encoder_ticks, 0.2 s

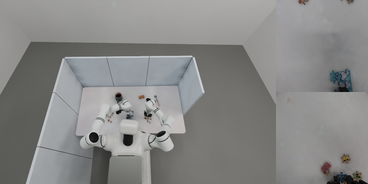R joints 42 108 -109 -72 -140 -93 237, 333 -183 36, 0 0 -100, -37 -93 0, 19. L joints -77 -114 148 43 100 66 43, 330 16 21, -1 -5 -100, 99 -14 -1, 0. Camera -163 -49 1430, 50 -2 -87, 0 -100 2
2524,3272,808,1232,454,992,4742,19,1167,746,3730,2537,3191,2801,2533,0

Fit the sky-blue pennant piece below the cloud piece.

2569,3317,774,1198,450,957,4761,15,1247,818,3706,2588,3149,2760,2839,0
